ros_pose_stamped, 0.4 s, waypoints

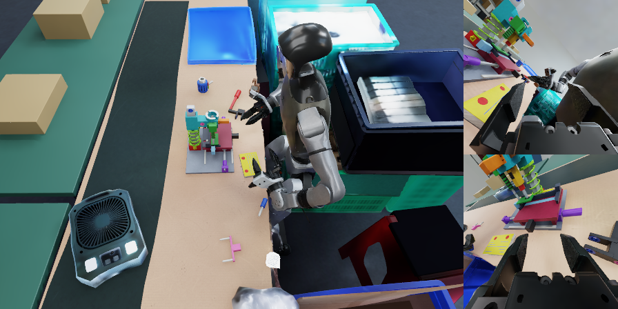R 160 -124 60, 84 40 -36, 26 -89 -38, 51. L 122 89 102, 31 -90 29, -69 0 73, 69. Camera 260 737 948, -3 -61 -79, -100 5 0
right_pose: {position: {x: 0.1603, y: -0.1238, z: 0.0600}, orientation: {x: -0.826, y: -0.011, z: -0.511, w: 0.238}}
right_gripper: {position: 0.0505}
left_pose: {position: {x: 0.1217, y: 0.0888, z: 0.1020}, orientation: {x: 0.584, y: -0.111, z: 0.399, w: 0.698}}
left_gripper: {position: 0.0693}

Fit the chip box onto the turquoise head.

right_pose: {position: {x: 0.0924, y: -0.2568, z: 0.0458}, orientation: {x: -0.835, y: 0.109, z: -0.538, w: 0.033}}
right_gripper: {position: 0.0519}
left_pose: {position: {x: 0.1216, y: 0.0887, z: 0.1019}, orientation: {x: 0.584, y: -0.111, z: 0.399, w: 0.698}}
left_gripper: {position: 0.0700}
